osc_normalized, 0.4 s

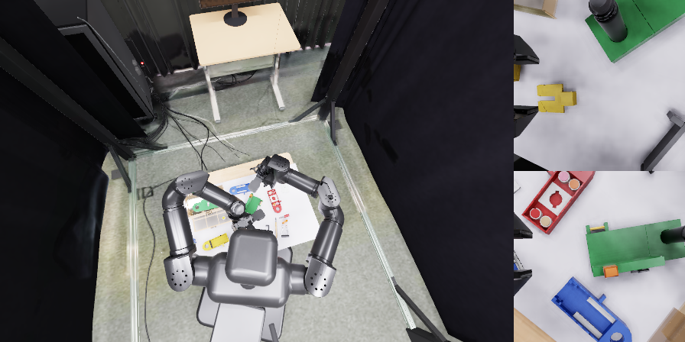R 466 -28 154, -7 4 -100, 50 87 0, 29. L 177 75 105, -13 8 -99, -80 -59 6, 43. Camera 66 -6 1294, 38 2 -92, 8 -100 2

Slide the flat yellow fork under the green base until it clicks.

[0.000, 0.000, 0.000, 0.000, 0.000, 0.000, 0.43, -0.032, -0.034, -0.019, 0.003, -0.036, 0.032, 0.16]
